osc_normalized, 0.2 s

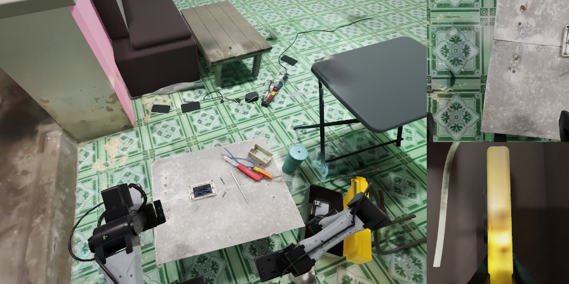R 104 -531 -215, 18 -53 -83, -51 -77 38, 13. L 251 234 222, 34 2 -94, 8 -100 1, 97. Camera 77 51 893, 49 -13 -86, -26 -96 0

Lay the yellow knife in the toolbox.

[0.002, 0.001, 0.003, 0.000, 0.000, 0.000, 1.00, 0.002, -0.001, 0.000, 0.000, 0.000, 0.000, -1.00]
